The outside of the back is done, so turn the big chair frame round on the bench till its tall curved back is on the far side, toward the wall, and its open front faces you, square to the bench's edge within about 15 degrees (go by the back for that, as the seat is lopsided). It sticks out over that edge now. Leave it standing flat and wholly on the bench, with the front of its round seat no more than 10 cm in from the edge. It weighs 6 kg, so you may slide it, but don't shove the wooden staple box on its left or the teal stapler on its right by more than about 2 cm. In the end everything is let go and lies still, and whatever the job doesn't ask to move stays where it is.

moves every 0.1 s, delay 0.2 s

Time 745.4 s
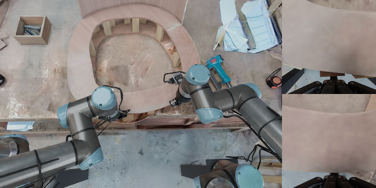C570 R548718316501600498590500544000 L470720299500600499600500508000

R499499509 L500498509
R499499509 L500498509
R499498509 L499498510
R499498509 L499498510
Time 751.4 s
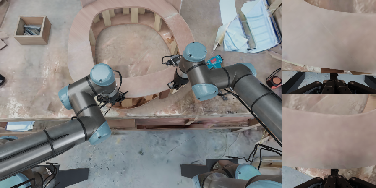C570 R547714335501600499590500544000 L468717317500600500600500508000

R515469453499500500540 L492467452499500500540
R515462451499500500540 L490461450499500500540
R513457451500500500540 L487455452500500500540
R512453452500500500540 L485451454500500500540
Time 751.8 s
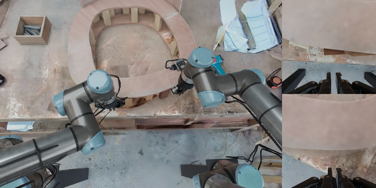C570 R550709327501600498590500544016 L467712308500600499600500508016

R510450453500500500540 L483448456500500500540
R508448455500500500540 L482446458500500500540
R506449460500500500539 L483448463500500500537
R505451463500500500530 L484450467500500500529
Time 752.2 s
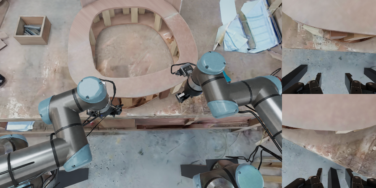C570 R553698316501600498590500544053 L464700297500600499600500508054

R503460471500500500519 L487459474500500500518
R502469477499500500510 L489468480500500500509
R501480484 L493478487
R501488490 L496487492
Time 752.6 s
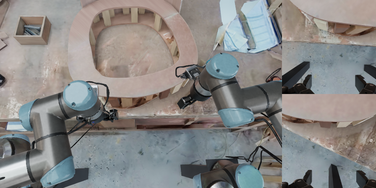C570 R554686307501600499590500544086 L460689289500600499600500508086

R500494494 L498492496
R500497496 L499496498
R500499498 L500497499
L500498499
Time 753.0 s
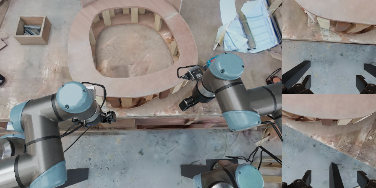C570 R554682305501600498590500544087 L459685287500600499600500508087

hold
hold
hold
hold
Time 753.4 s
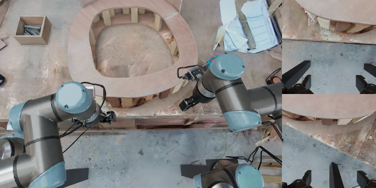C570 R554682304501600498590500544087 L458684287500600499600500508087

hold
hold
hold
hold
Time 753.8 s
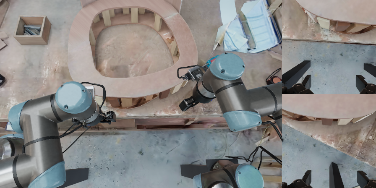C570 R554682304501600498590500544087 L459684286500600499600500508087

hold
hold
hold
hold
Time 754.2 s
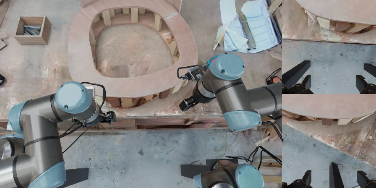C570 R554682304501600498590500544087 L459684286500600499600500508087

hold
hold
hold
hold
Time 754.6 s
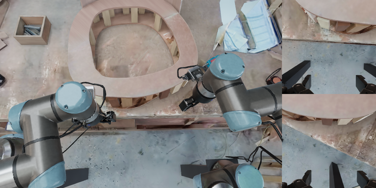C570 R554682304501600498590500544087 L459684286500600499600500508087

done
